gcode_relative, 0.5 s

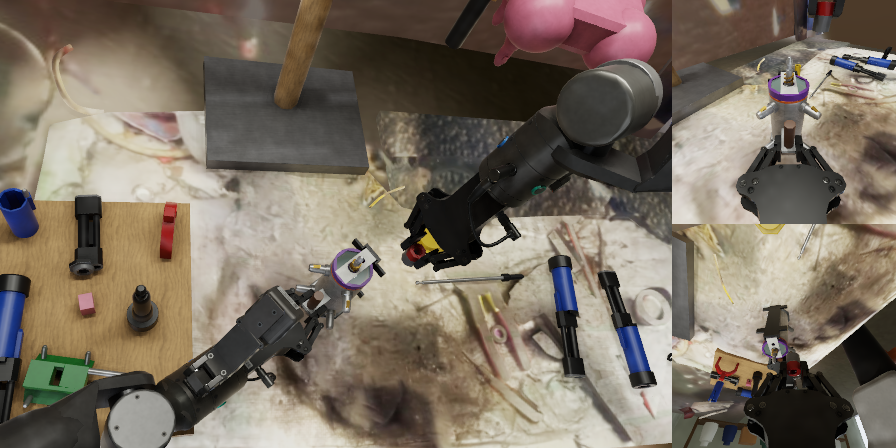R 379 -82 192, -10 24 -97, -89 -46 -2, 19. L 362 9 58, 56 -79 -25, -82 -57 -1, 18. Camera 154 193 707, 43 -30 -85, -11 -95 28

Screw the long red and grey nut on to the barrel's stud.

T1 G91 G1 X7.6 Y43.1 Z-5.0 A-0.2 B0.1 C19.0 S0.0
T2 G91 G1 X0.0 Y0.0 Z0.0 A0.0 B0.0 C0.0 S0.0
